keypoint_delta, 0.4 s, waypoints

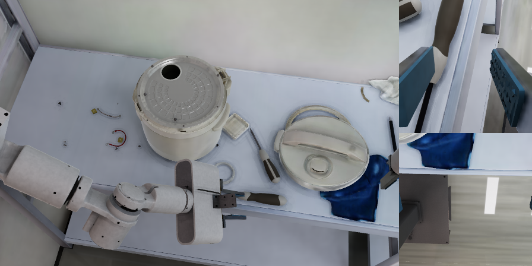R 405 771 292, -2 100 3, 99 2 -13, 94. L 88 928 305, 65 74 19, 5 20 -98, 41. Camera 983, 0 88 47, 100 0 0

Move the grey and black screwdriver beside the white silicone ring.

R499498501500500500500500500 L438477472506496497504494506
